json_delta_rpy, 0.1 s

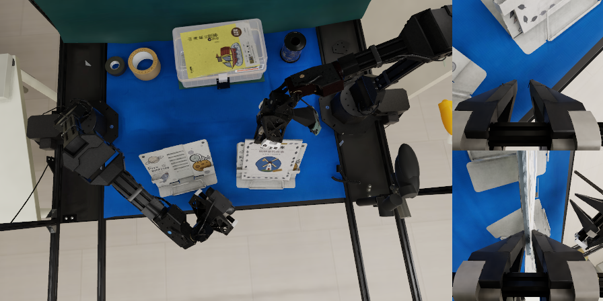R -133 -107 189, -36 34 -87, -90 10 42, 5. L -293 6 74, 48 -47 -74, -70 -72 1, 12. Camera -318 -2 941, 21 -1 -98, -8 -100 0

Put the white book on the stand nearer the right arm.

{"right": {"grip": 0.31}, "left": {"position": {"x": 2.6, "y": -2.0, "z": 6.6}, "rotation": {"roll": -0.4, "pitch": -1.4, "yaw": -0.9}, "grip": 0.22}}
